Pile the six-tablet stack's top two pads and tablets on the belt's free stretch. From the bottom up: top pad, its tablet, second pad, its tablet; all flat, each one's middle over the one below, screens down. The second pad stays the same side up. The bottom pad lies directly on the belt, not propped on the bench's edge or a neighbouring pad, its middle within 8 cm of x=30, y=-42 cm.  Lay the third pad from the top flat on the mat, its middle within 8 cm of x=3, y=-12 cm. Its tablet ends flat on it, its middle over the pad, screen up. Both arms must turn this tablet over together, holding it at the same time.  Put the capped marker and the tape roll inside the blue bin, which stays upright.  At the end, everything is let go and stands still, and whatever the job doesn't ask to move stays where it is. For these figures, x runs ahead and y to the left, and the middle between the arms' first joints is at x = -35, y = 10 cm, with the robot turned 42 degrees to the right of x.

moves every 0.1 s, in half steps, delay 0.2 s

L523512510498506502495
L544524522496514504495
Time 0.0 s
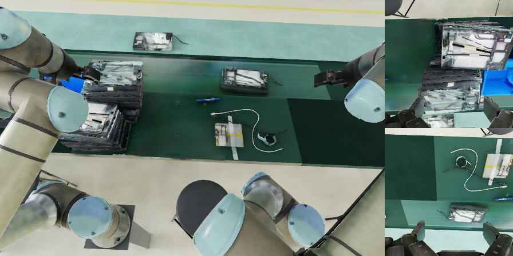C558 R612623373502587549400502500088 L417629377500589545400497505087

L583546542493526505485
L604558552491532507489
L625570560489538509479
L627570562489538509489
L627574562489540509482
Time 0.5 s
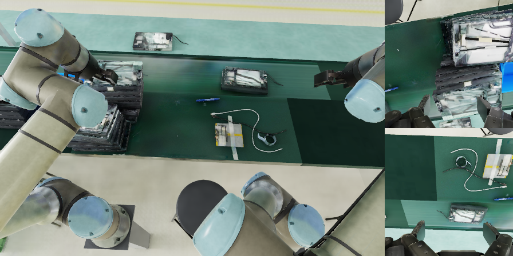C558 R612623373502587549400502500088 L435639386504592539403494524071

L627576562489540509491
L625578564489540509486
L623580563489540509493
L619582563489540509490
L619586563489540509495
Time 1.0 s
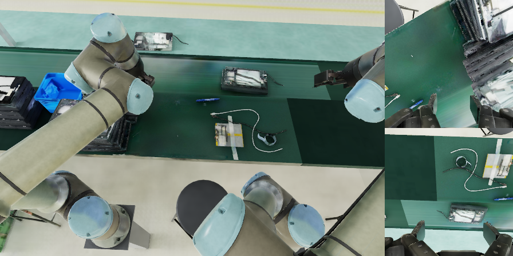C558 R612623373502587549400502500088 L466659401508596528418490557046

L617590563489538509494
L613592562489538509500
L611594560489540509500
L611596562489540509500
L611598560489540509500
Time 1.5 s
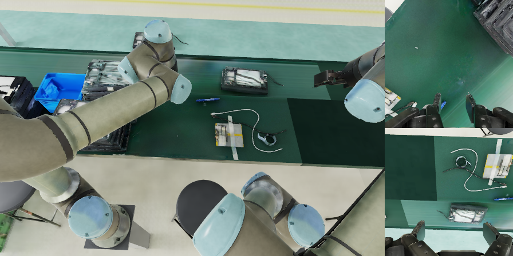C558 R612623373502587549400502500088 L492680415507598516441491580040

L609598562489540509500
L609598562489540509500
L609600562489540509500
L607598560489538509500
L603596558489538509500
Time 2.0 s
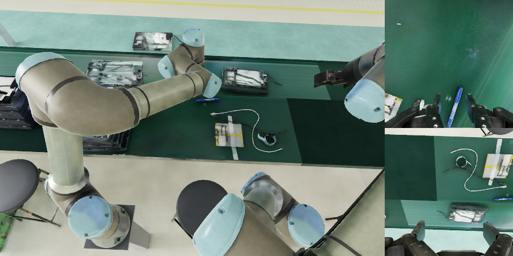C558 R612623373502587549400502500088 L517703429504600506469496595040

L582576546491530507500
L565560536493524505500
L533530517498512504500
L515514509
L500500500
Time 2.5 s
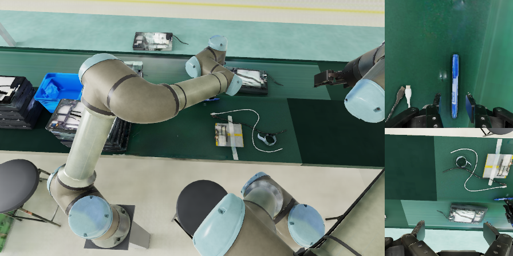C558 R612623373502587549400502500088 L532717438500600500488500599040

hold
hold
L492516503
L484534505500498500500
L484548503
L492546501
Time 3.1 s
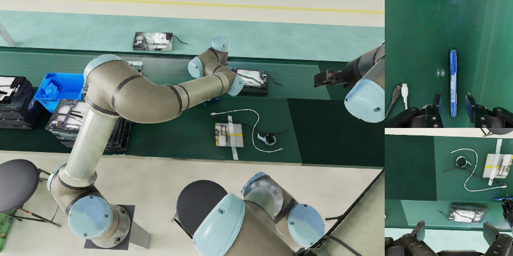C558 R612623373502587549400502500088 L531719438499600500488500599040

L498530500
L500516500
L498506500500500500460
L500506500500500500460
L498504500500500500461
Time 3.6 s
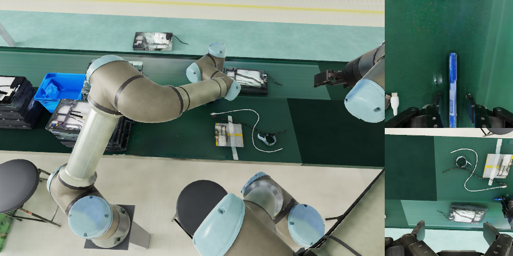C558 R612623373502587549400502500088 L530725438499600500487500599039

L500504500500500500476
L500502500500500500490
L500502500500500500490
L498502500500500500490
hold
L498476500
L498448500
L474404498498494498490
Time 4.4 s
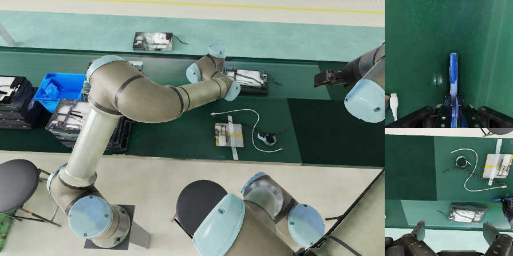C558 R612623373502587549400502500088 L530725438499600500487500599009

L450380495498488498490
L411380490496480496490
L391394486496476498490
L375404485494472495490
L375402483494472497490
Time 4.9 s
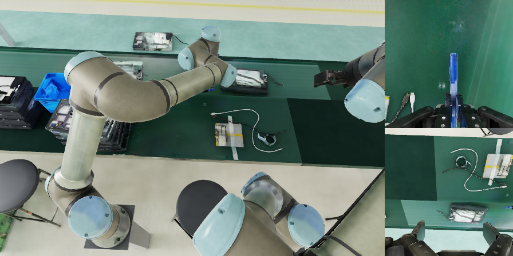C558 R612623373502587549400502500088 L513700436501600498475503597009

L375406483494472495490
L375404483496472498490
L373406484496470496490
L371408484496470496490
L365418486494470495490
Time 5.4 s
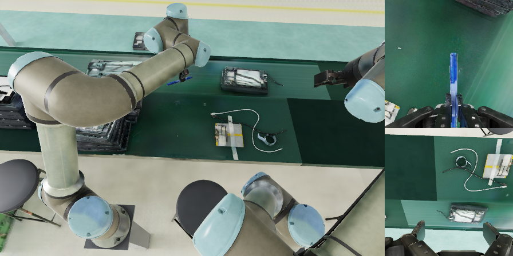C558 R612623373502587549400502500088 L485678432505600494454507588009

L363426488494472497490
L356440491494472497490
L352448495496472496490
L346464498496470496490
L345472500496470496490
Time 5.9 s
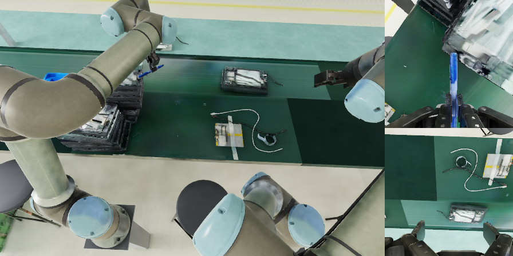C558 R612623373502587549400502500088 L456665430508599492437512577009

L345484502494472495490
L343490504494472495490
L343498506494472495490
L343500504494472497490
L343500504494472497490
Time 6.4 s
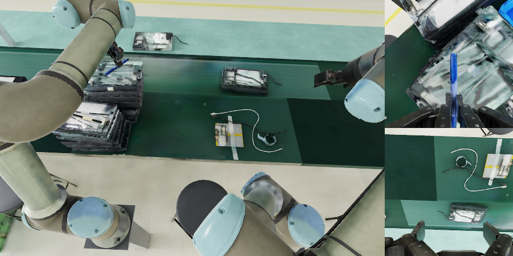C558 R612623373502587549400502500088 L420661430514599490422517560009

L343500504496472498490
L343502506496472496490
L343500506496472496490
L343510506494472495490
L345520504494472497490
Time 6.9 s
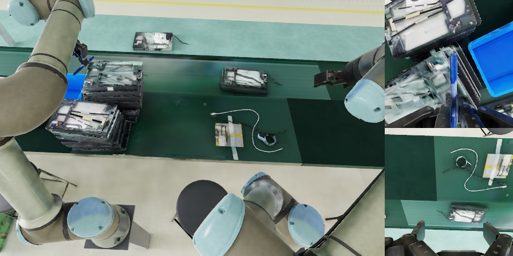C558 R612623373502587549400502500088 L384661431519598490411521540009

L379564503496478498490
L411598502496484498490
L460608500498492498490
L484588501
L502550500
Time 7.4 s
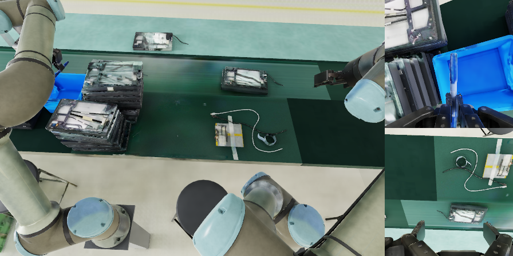C558 R612623373502587549400502500088 L359676432522597490406524525009

L502522500
hold
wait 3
L500522500
L498542500
L496580500500498500490
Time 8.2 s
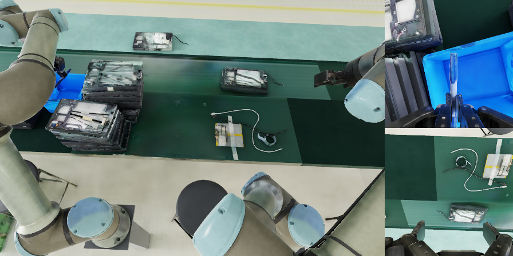C558 R612623373502587549400502500088 L359684432522597490406524525009

L494602499
L496622498
L498624500500498500490
L498612500
L498598500
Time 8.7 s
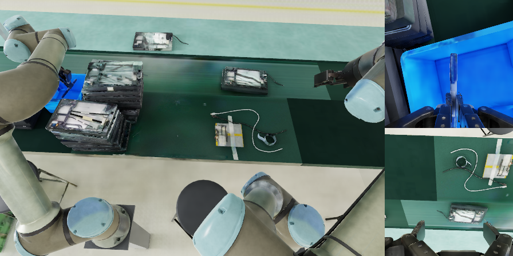C558 R612623373502587549400502500088 L359708432522597491406524524009

L498572498
L500558498
L500532500
L500516500
L498504500500500500518
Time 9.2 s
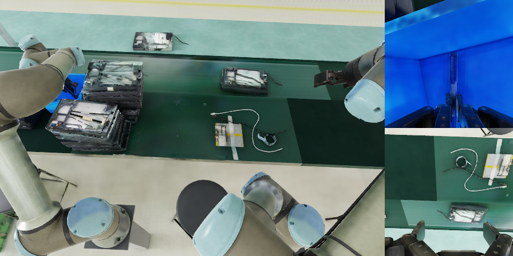C558 R612623373502587549400502500088 L359721432522597491406524523009

L498502500500500500518
L500502500500500500518
L500502498500500500509
hold
hold
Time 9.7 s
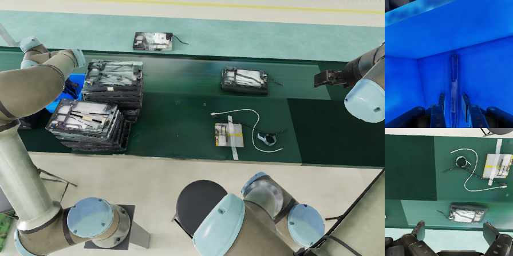C558 R612623373502587549400502500088 L359722432522597491406524523027

hold
hold
hold
hold
hold
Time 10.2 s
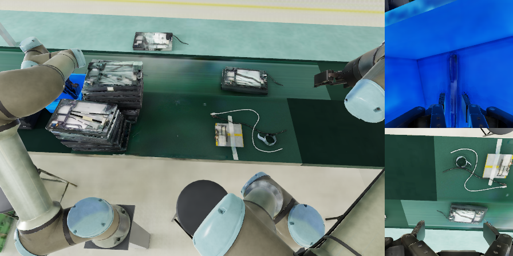C558 R612623373502587549400502500088 L359722432522597491406524523027

L498472502
L498446502
L496396502
L494370501
L494344501
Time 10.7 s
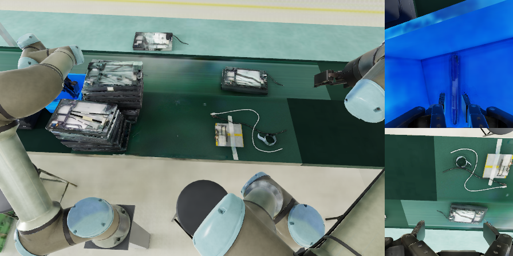C558 R612623373502587549400502500088 L359714431523597491406524523027

L494344501
L498340500
L500342500
L538356499500496502505
L572374501500494502505
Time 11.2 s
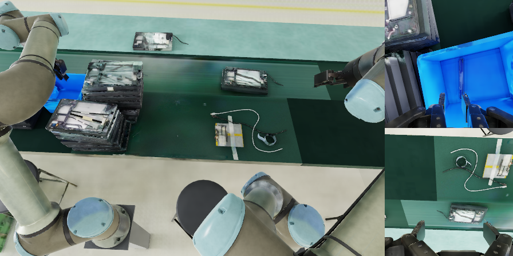C558 R612623373502587549400502500088 L358678431523597491406524523027

L621422499500490504510
L641456499500490504506
L659490496500488504512
L657496496500488504507
L657500494502488504512
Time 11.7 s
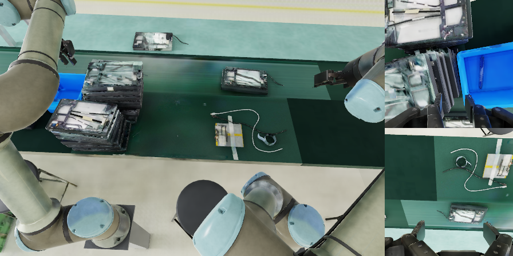C558 R612623373502587549400502500088 L383661431521598492404522517038

L657498496502488504506
L655498496500488504512
L657500496499488506507
L657502494499488506512
L657502494502488504506
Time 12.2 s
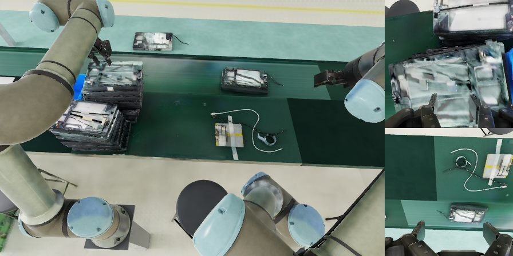C558 R612623373502587549400502500088 L419661430518598494402518507057

L656508490500488504510
L656512486500488504505
L653522478499488506507
L651526474502486504500
L648534467500486504500
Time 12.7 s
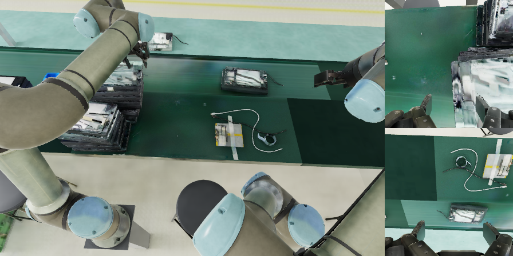C558 R612623373502587549400502500088 L455664428515599496401515498067

L646538463500488504500
L642546457499488506500
L643556455499488506500
L641558453500488504500
L639558452500488504500
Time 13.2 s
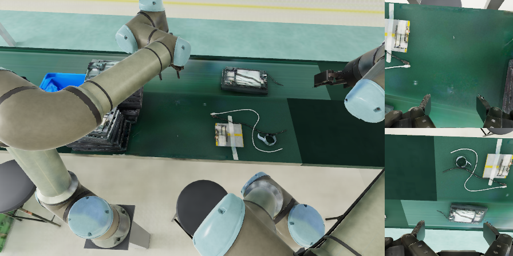C558 R612623373502587549400502500088 L488673419511599497401511487070

L637556450500488504500
L639558452499488506500
L639558452499488506500
L639558452501488506500
L641554453502488504500
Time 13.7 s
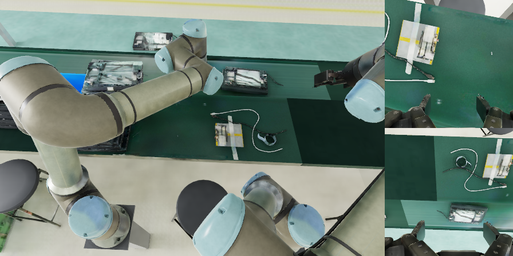C558 R612623373502587549400502500088 L520686408508600498403507478070

L641556453500488504500
L641556453500488504500
L639556452500488504500
L639556452502488504500
L641556453500488504500
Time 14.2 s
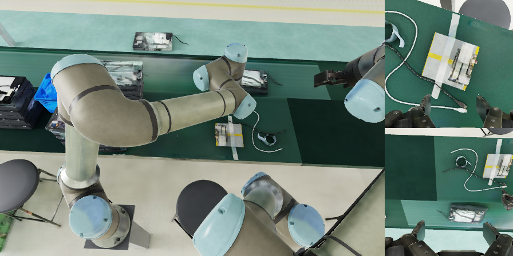C558 R612623373502587549400502500088 L555699396505600499405504468070

L641556453500488504500
L639556452499488506500
L635556452501488506500
L633554454502488504500
L606544461500490504500
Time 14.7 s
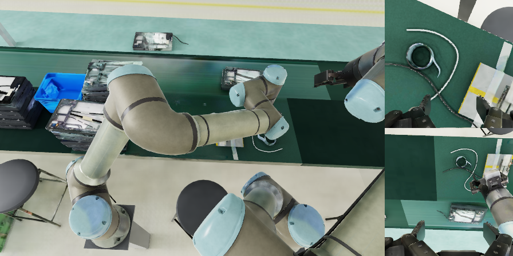C558 R612623373502587549400502500088 L583710386501600500408501460070

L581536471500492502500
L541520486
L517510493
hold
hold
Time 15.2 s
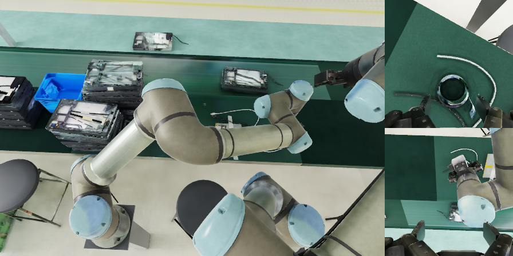C558 R612623373502587549400502500088 L599717380500600500411500455070

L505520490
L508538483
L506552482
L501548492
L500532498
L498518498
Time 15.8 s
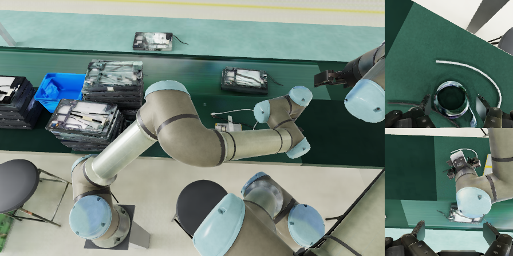C558 R612623373502587549400502500088 L600723378501600500411501455070

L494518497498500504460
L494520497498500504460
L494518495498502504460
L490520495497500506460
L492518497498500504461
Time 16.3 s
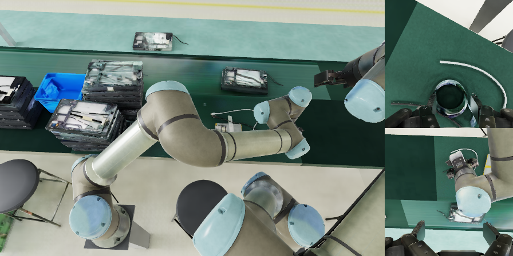C558 R612623373502587549400502500088 L602723379502600500411502455039

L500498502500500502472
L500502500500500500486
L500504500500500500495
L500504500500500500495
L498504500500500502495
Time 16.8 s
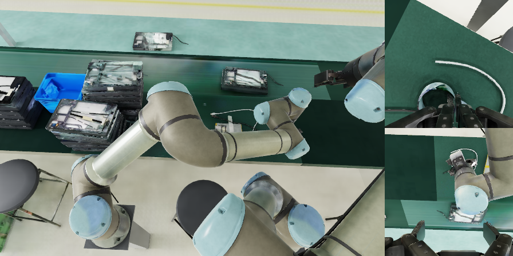C558 R612623373502587549400502500088 L601725378500600500411500455005

hold
hold
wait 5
L498476500
L496450500
L459420514500502500495
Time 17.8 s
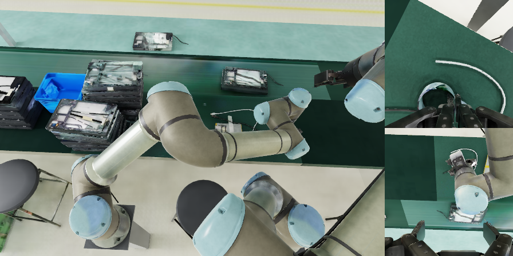C558 R612623373502587549400502500088 L600724378499600499411499455005

L423410529
L381422545498504498495
L371434549498506498495
L363444552498506500495
L365442550500506500495
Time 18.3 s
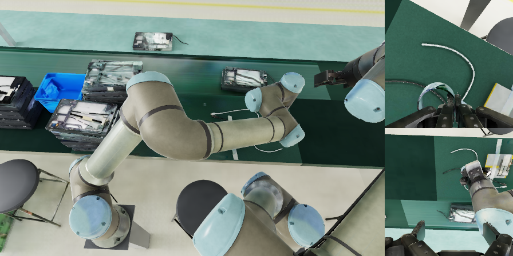C558 R612623373502587549400502500088 L582708385500600499409499458005

L363444550
L361442550498506500495
L361442552
L361444550498506500495
L363444550500506500495
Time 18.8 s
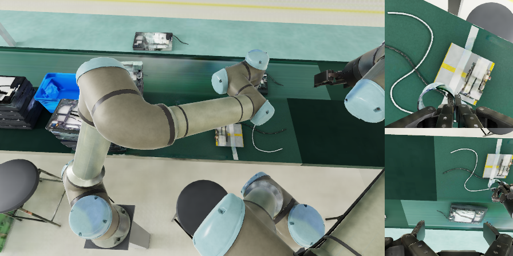C558 R612623373502587549400502500088 L551695397499600497408498462005

L363444550498506500495
L361444552498506500495
L361444550
L361444550500506500495
L361444550
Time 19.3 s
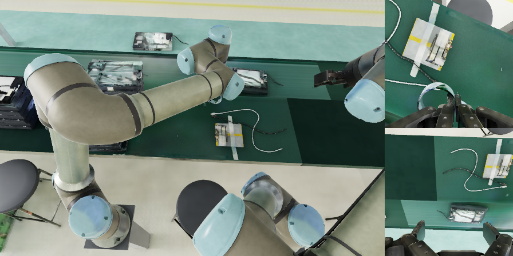C558 R612623373502587549400502500088 L519683408499600497406498466005

L361444550498506500495
L361442550
L361444550498506498495
L359446547500506498495
L358452541500506500495
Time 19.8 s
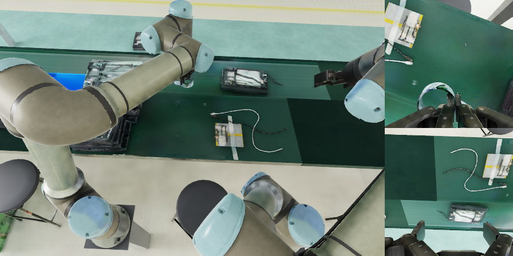C558 R612623373502587549400502500088 L487671419499600495405498469005

L354458537500506500495
L349468530
L347472526498506500495
L346480518
L344484514498506500495
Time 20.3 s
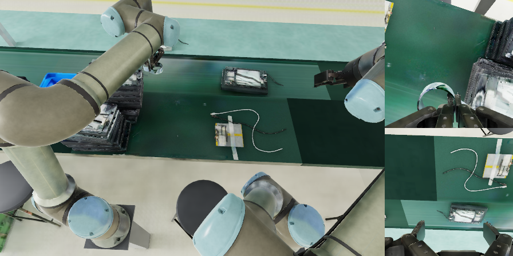C558 R612623373502587549400502500088 L454662427499600494404498473005

L343494508
L345496506498506500495
L345500504498506500495
L343500504498506500495
L343498504500506500495
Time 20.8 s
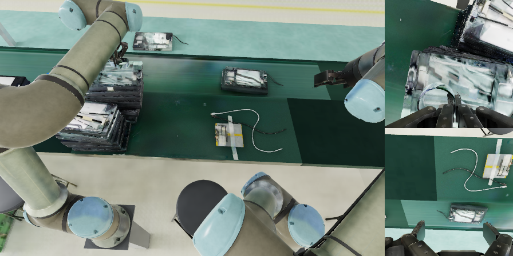C558 R612623373502587549400502500088 L415660430499600493402497478005

L343500506
L343500504500506500495
L343500504
L343500504498506500495
L343500506498504500495
